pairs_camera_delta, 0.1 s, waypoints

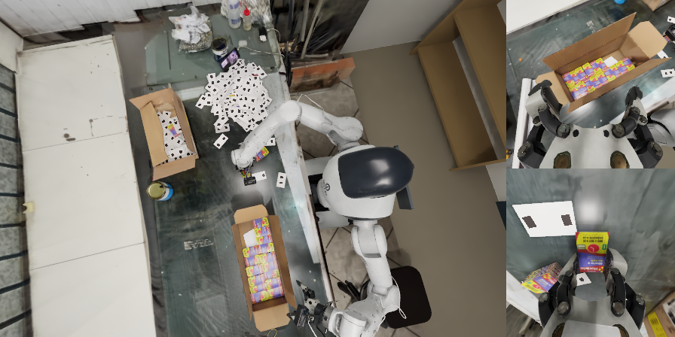R -49 7 1375, 3 30 95, -98 21 -3, 47. L 164 547 963, -78 -13 61, 29 -94 17, 120. Camera 1388, 0 -17 -99

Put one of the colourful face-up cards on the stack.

R: position x=+17 y=-27 z=-36 rotation rx=-0.2 ry=+2.6 rz=+18.1 grip=-17
